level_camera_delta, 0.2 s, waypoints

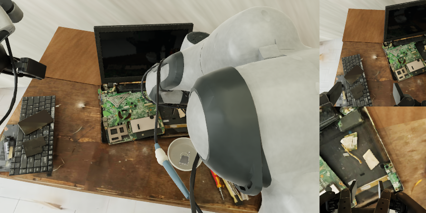R 131 785 489, 0 100 0, 94 0 -35, 45. L -269 459 373, 6 88 47, 99 -1 -12, 89. Camera 845, 6 83 55, 100 -8 0

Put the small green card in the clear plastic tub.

R495502535499502500499
